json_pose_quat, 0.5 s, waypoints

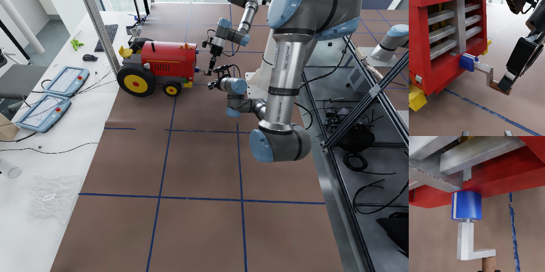R 383 -11 101, 29 54 -79, -3 -82 -57, 15. L 358 126 135, 41 -71 -58, -87 -50 0, 43. Camera 375 1114 1009, 2 -56 -83, -100 -3 0
{"right": {"position": [0.383, -0.011, 0.101], "rotation": [0.295, -0.944, 0.056, -0.135], "gripper": 0.015}, "left": {"position": [0.358, 0.126, 0.135], "rotation": [0.231, 0.768, -0.445, 0.399], "gripper": 0.043}}

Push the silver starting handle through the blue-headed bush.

{"right": {"position": [0.383, -0.007, 0.100], "rotation": [0.296, -0.944, 0.056, -0.135], "gripper": 0.000}, "left": {"rotation": [0.231, 0.768, -0.444, 0.398]}}
